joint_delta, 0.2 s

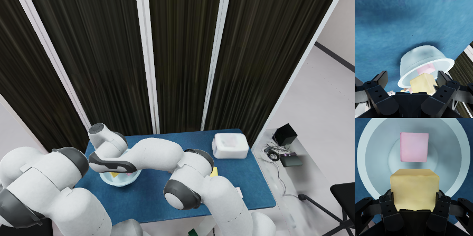R joints 48 41 11 -77 -9 118 58, 416 362 167, 1 1 -100, -68 -73 -1, 59. L joints 28 14 33 -130 -47 103 -49, 333 536 160, 35 -65 -68, 93 18 32, 85. Camera -111 20 1106, 69 -2 -72, -1 -100 2

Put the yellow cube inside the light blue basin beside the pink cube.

R505522499549504462504460 L500500500500500500500499
